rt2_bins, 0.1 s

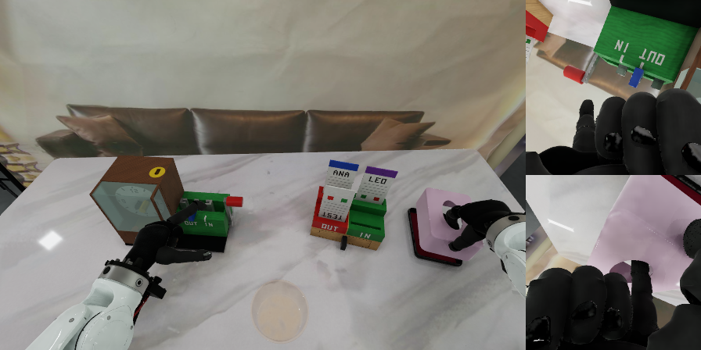R 482 -460 101, 9 16 -98, -90 44 0, 38, tips -12 -131 188, 0 -180 182, -8 -135 90, 7 -131 85, 13 -128 73. L 470 130 121, 21 -86 -46, 98 21 5, 95, tips -71 98 181, -65 220 178, -19 137 89, -7 134 77, 6 123 69. Camera 169 -13 617, 71 0 -70, -1 -100 -1

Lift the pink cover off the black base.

0 108 131 128 128 127 128 186 128 128 128 128 129 128 128 128 128 128 128 128 128 128 128 128 128 128 128 128 128 0 128 128 128 128 128 128 128 128 128 128 128 128 128 128 128
